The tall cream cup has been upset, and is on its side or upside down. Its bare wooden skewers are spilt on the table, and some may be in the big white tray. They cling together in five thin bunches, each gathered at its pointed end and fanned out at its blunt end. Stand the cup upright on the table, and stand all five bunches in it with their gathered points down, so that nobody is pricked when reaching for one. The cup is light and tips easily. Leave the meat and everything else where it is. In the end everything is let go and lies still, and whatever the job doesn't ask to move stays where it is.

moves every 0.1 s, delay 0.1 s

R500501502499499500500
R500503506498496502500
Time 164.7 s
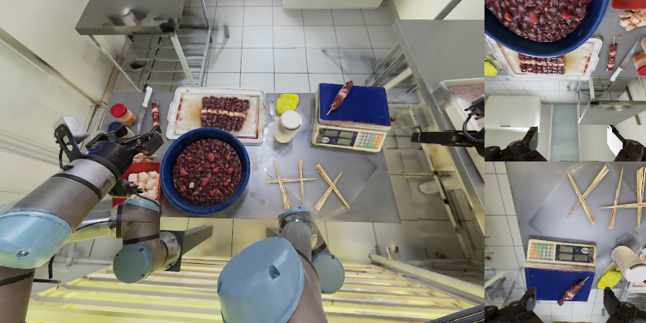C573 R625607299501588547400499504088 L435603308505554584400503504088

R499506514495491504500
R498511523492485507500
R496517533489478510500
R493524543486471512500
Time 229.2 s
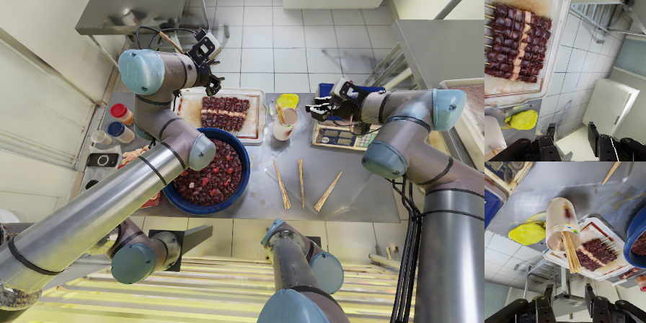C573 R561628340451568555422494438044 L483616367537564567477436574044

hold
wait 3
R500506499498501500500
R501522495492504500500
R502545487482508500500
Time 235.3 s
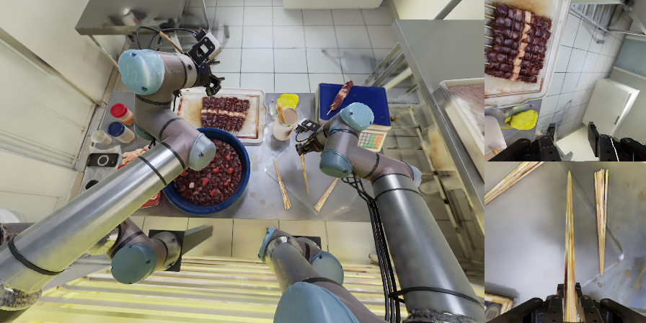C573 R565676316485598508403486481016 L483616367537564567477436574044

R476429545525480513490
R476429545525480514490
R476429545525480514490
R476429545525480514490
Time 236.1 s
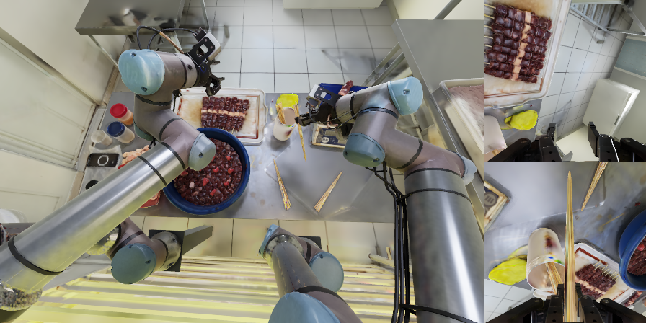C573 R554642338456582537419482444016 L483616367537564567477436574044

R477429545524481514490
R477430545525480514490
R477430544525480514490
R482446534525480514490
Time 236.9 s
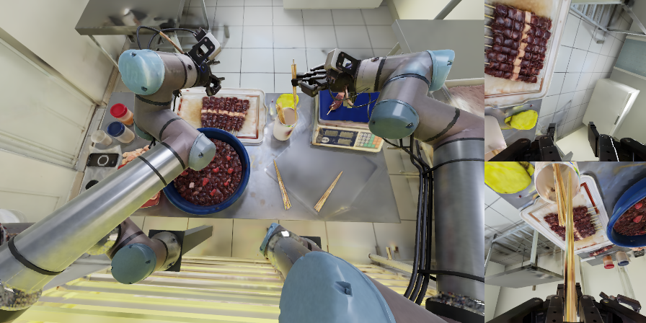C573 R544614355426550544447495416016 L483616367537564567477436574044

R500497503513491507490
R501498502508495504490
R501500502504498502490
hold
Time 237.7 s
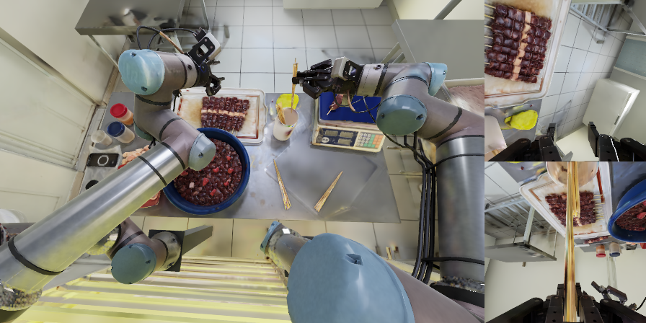C573 R544613355418538543455504411016 L483616367537564567477436574044

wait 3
R502513502
R508545504
R512587504
R514621501
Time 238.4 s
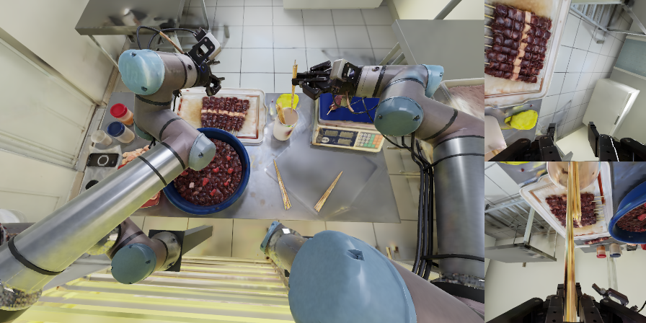C573 R545617356418538543455504411016 L483616367537564567477436574044

R511604499
R508606492
R504586490
R502562491
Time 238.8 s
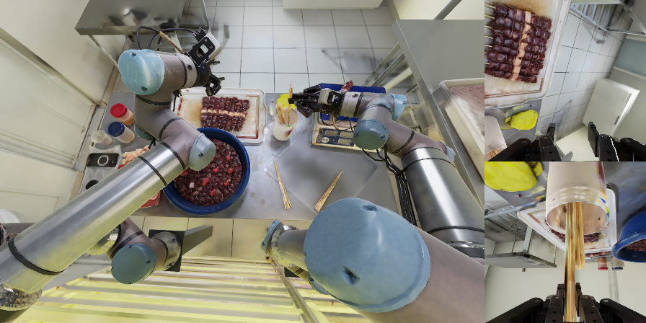C573 R548643356418538543455504411016 L483616367537564567477436574044

R500540493
R500522495
R500511497
R500505498
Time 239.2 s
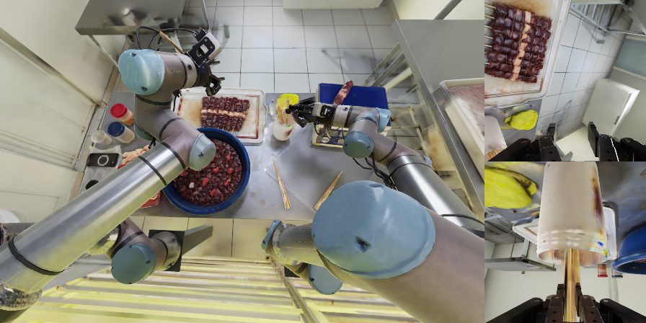C573 R548655355418538543455504411016 L483616367537564567477436574044

R500503499
hold
hold
hold
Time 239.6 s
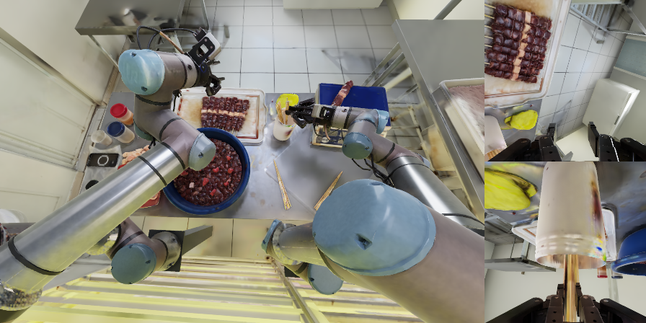C573 R548656354418538543455504411016 L483616367537564567477436574044

hold
hold
R500499500500500500514
R501498500500500500513
R502498500500500500513
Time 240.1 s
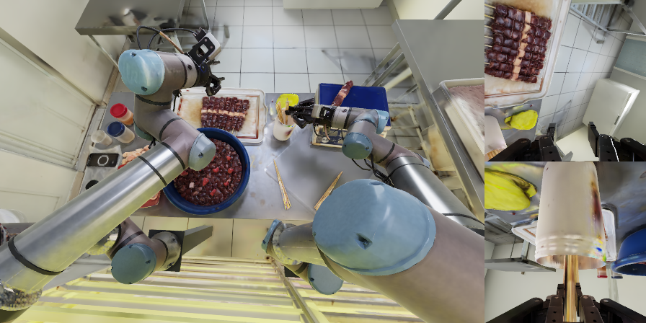C573 R548656354418538543455504411016 L483616367537564567477436574044

R503498499500500500513
R514483494500500500511
R524469488
R533450483500500500515
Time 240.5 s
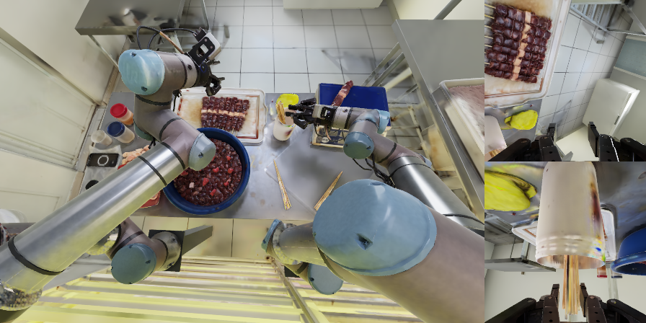C573 R549655354418538543455503411029 L483616367537564567477436574044

R539436480500500500515
R531446484500500500515
R521460488500500500515
R512476493501500500506
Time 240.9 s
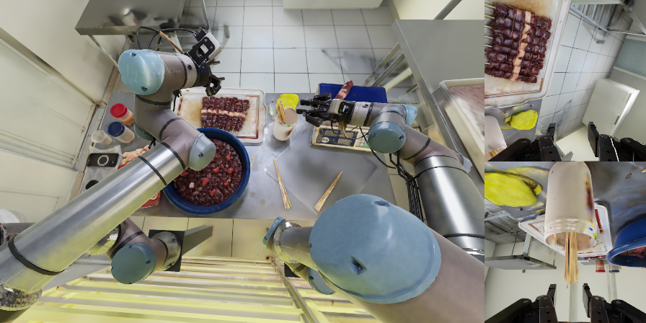C573 R557643350418538543455503411041 L483616367537564567477436574044

R506487496
R503493498
R501496499
R500497500
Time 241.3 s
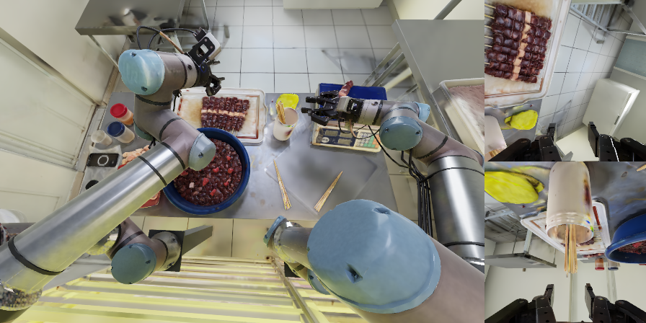C573 R560639348418538543455504411044 L483616367537564567477436574044

hold
hold
hold
hold
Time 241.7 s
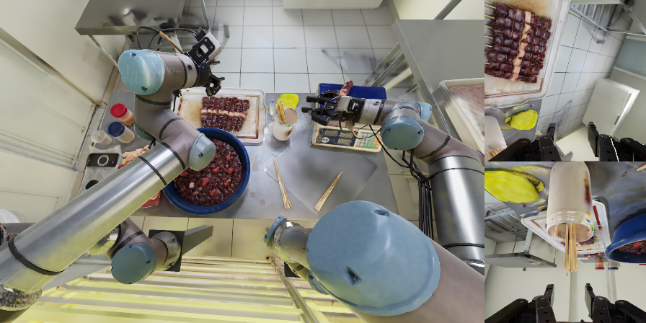C573 R560638348418538543455504411044 L483616367537564567477436574044

hold
R500504498500499498500
R501511490501497494500
R504522478504494488500
R507535464507489481500
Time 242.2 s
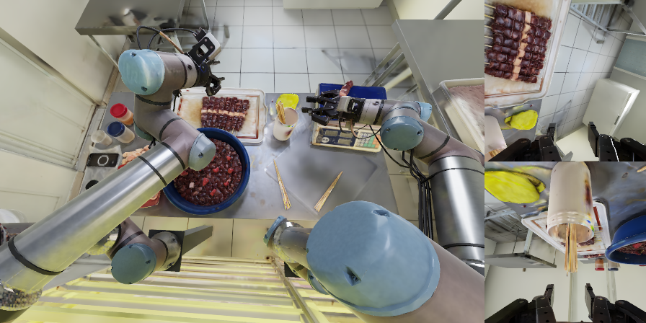C573 R560639348418539542456505410044 L483616367537564567477436574044

R513548450509485474500
R518560436511480468500
R524571424512475462500
R530578413512470459500
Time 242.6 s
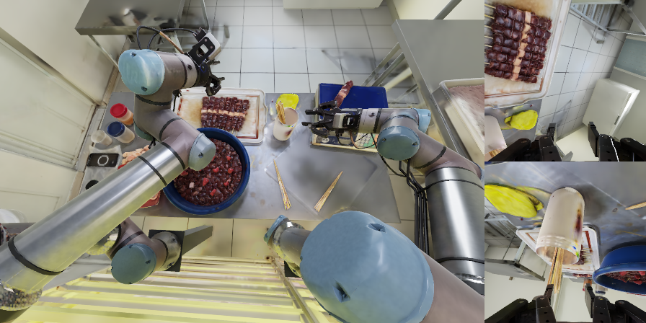C573 R562649337423552537469519407044 L483616367537564567477436574044

R536582404511466456500
R529564424507473466500
R533563419505470466500
R537562415503468466500
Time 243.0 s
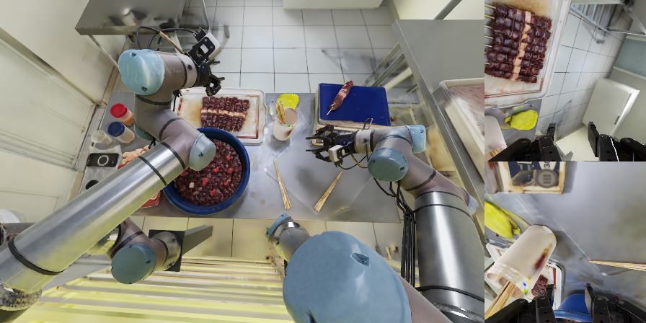C573 R569667317437574525502533406044 L483616367537564567477436574044

R542564406501464464500
R546563399498461463500
R547558398495461465500
R545550401492462468500
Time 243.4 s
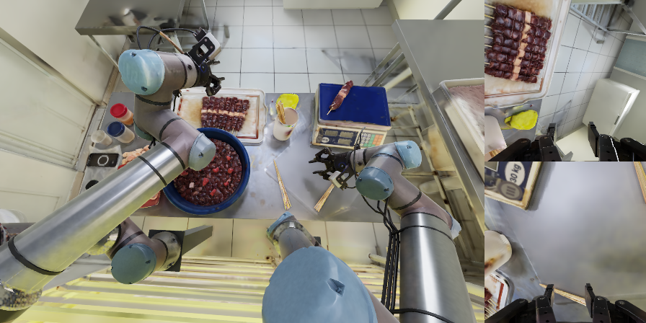C573 R578682295456589511537529412044 L483616367537564567477436574044

R541542409490465472500
R535533420490470477500
R528524435490475482500
R520516452492482488500
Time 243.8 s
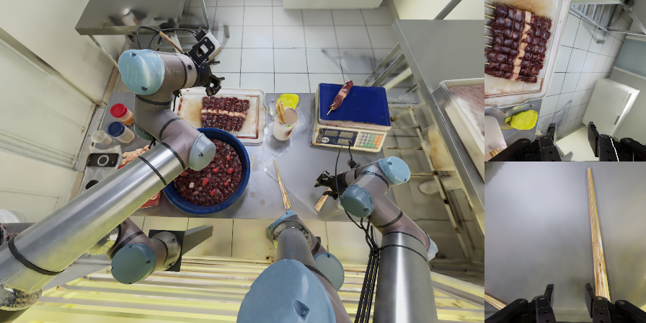C573 R588693273479598495567510426044 L483616367537564567477436574044

R512510469494489493500
R507506481496494496500
R503503490498497498500
R502502494
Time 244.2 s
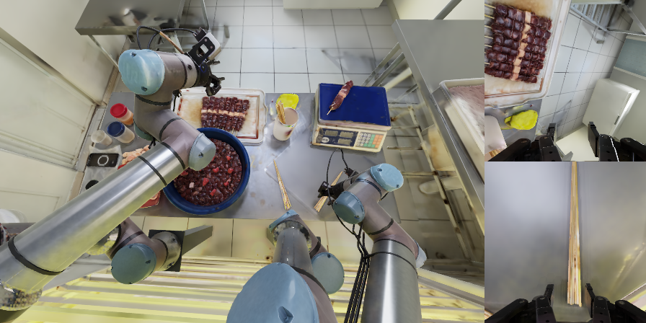C573 R592696265488599488575501434044 L483616367537564567477436574044

R501501497
R500501498
hold
hold
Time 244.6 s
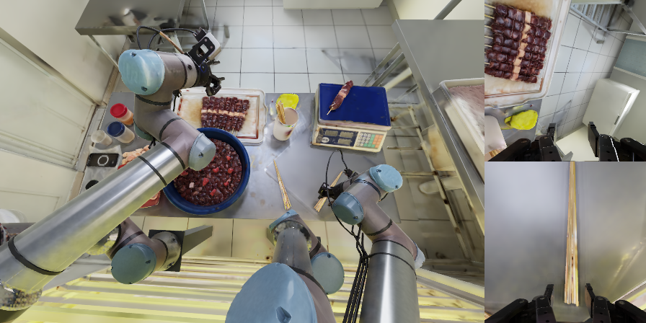C573 R592696264489599487576500435044 L483616367537564567477436574044

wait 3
R501510499
R502528497
R502537495500499500500
R502533496
R501523497
R501513498
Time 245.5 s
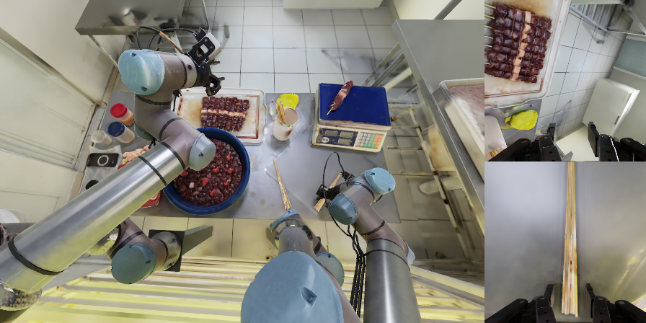C573 R593703263489599487576500435044 L483616367537564567477436574044

R500507499
R500503499
hold
hold
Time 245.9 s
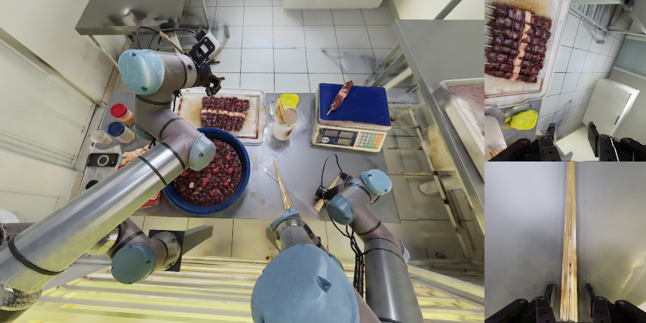C573 R593706262489599487576500435044 L483616367537564567477436574044

hold
hold
R500500501500500500460
R501500501500500500460
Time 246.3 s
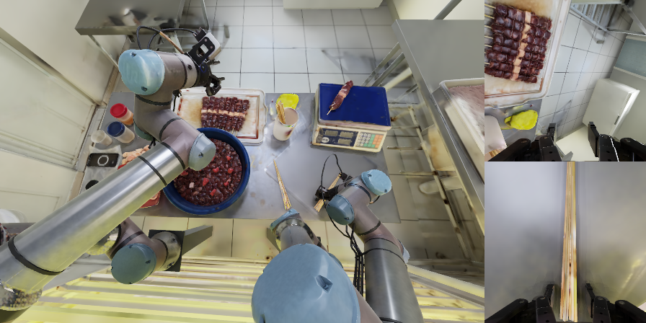C573 R593706262489599487576500435044 L483616367537564567477436574044

R501500501500500500460
hold
R501499501500500500466
R501499501500500500479
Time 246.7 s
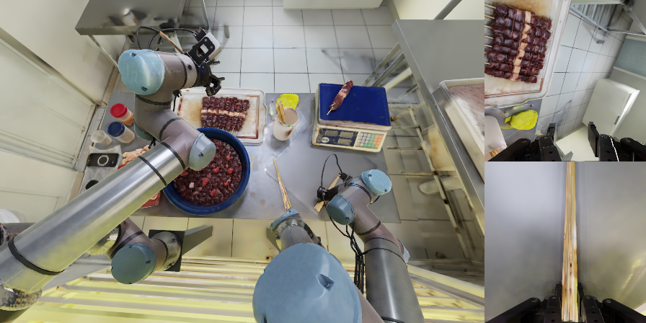C573 R593706262489598487576500435021 L483616367537564567477436574044

R500484501500500500479
R500468500500500500479
R490453515497504506490
R482443530495508512490
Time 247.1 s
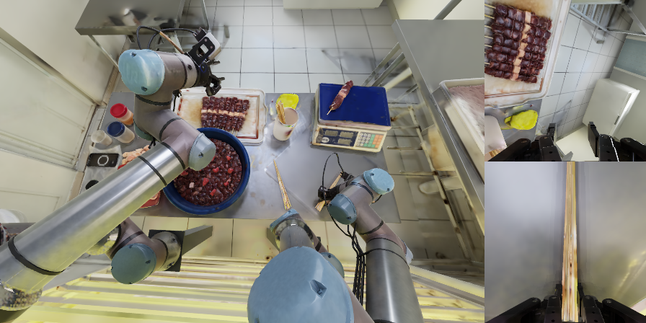C573 R593703263489598487576500435021 L483616367537564567477436574044

R473437544493512518490
R467434554491515521490
R473449543492512518490
R471449545492513518490
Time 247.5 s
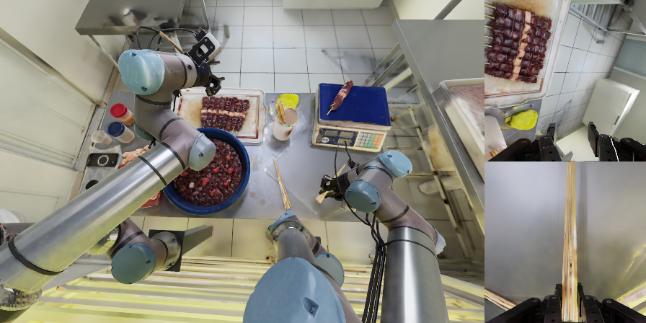C573 R588688272475595484570506429021 L483616367537564567477436574044

R470447548491513519490
R468442553490515521490
R465437558490516523490
R473451545492512518490
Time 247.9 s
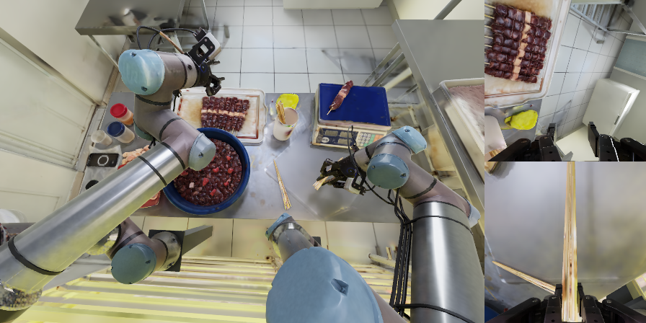C573 R581676284458589481560511421021 L483616367537564567477436574044

R472450547492513519490
R471448549491513520490
R468442554491515522490
R466437559490516523490
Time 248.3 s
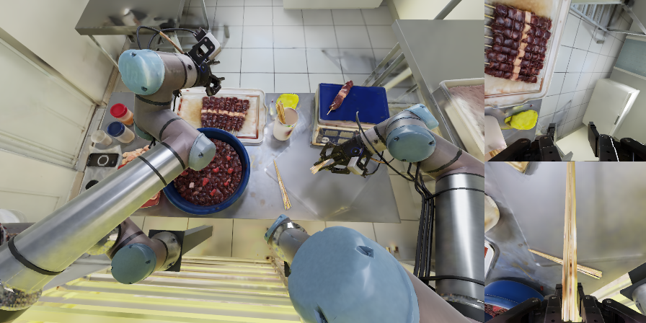C573 R574663296442579480549515414021 L483616367537564567477436574044

R473451546492512518490
R473449547492513519490
R472447549491513519490
R469442554490515522490
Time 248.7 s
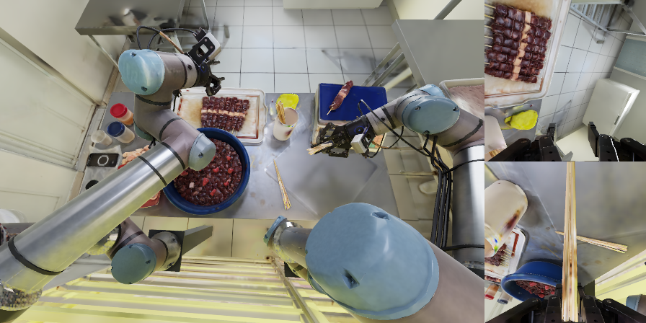C573 R567650308428567483536516408021 L483616367537564567477436574044

R467437559490516523490
R474451546492512518490
R474449548492513519490
R473447550491513519490
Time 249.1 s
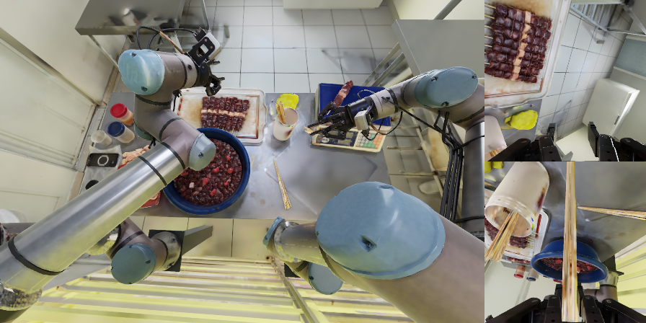C573 R560636321415552488522514403021 L483616367537564567477436574044

R470442555490515522490
R468437560490516523490
R475451547492513518490
R475450548492513519490
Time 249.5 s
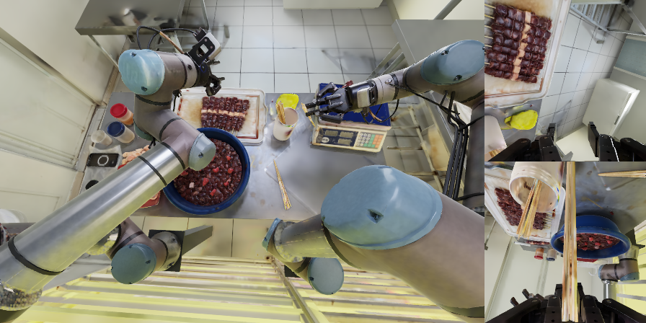C573 R553622334407536495509509401021 L483616367537564567477436574044

R474448550491513519490
R471442555491515521490
R469437560490516523490
R476451547492513518490
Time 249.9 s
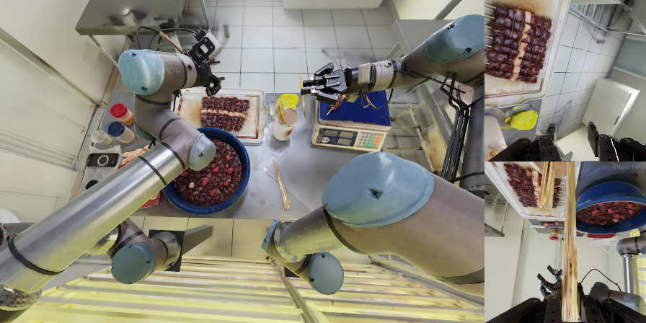C573 R547610346402520503497503400021 L483616367537564567477436574044

R483467533494509512490
R491482519497505507490
R495491510498503503490
R498496505
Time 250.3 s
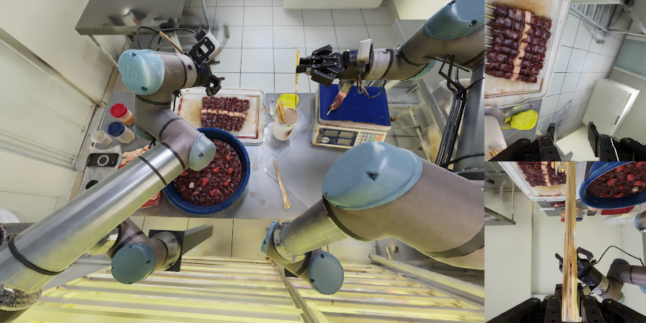C573 R542600355401508511488496401021 L483616367537564567477436574044

R499498502
hold
hold
hold
